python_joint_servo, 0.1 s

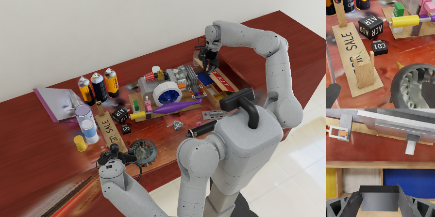R joints -144 68 115 -63 63 9 70, 526 -231 156, -1 10 -100, 100 -3 -1, 36. L joints 132 -63 -166 -128 -19 50 -80, 259 401 195, 75 -33 -57, -39 -92 3, 82. Camera -363 525 1178, 57 -31 -76, -48 -88 0
right.servo_j([-2.521, 1.181, 2.010, -1.097, 1.106, 0.152, 1.215])
right.gripper.move(0.036)
left.servo_j([2.302, -1.096, -2.895, -2.227, -0.327, 0.867, -1.400])
left.gripper.move(0.082)

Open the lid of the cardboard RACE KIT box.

right.servo_j([-2.467, 1.199, 1.979, -1.073, 1.069, 0.157, 1.277])
right.gripper.move(0.032)
